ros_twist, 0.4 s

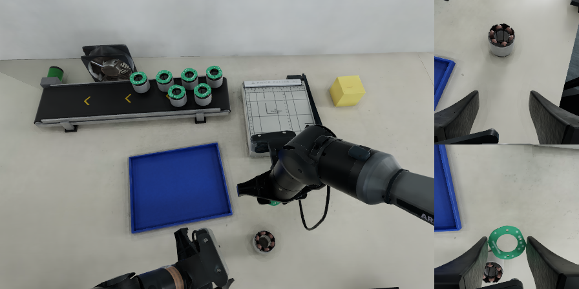R 245 -114 53, 4 1 -100, 8 -100 0, 43. L 115 2 25, 22 -58 -78, -93 -37 1, 57. Camera 89 9 589, 46 -2 -89, -4 -100 0

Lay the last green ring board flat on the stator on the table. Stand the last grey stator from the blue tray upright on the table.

right_twist: {linear: {x: -0.111, y: 0.004, z: 0.002}, angular: {x: -0.01, y: 0.01, z: 0.08}}
right_gripper: {position: 0.032}
left_twist: {linear: {x: -0.008, y: 0.022, z: 0.007}, angular: {x: 0.07, y: 0.03, z: 0.00}}
left_gripper: {position: 0.058}
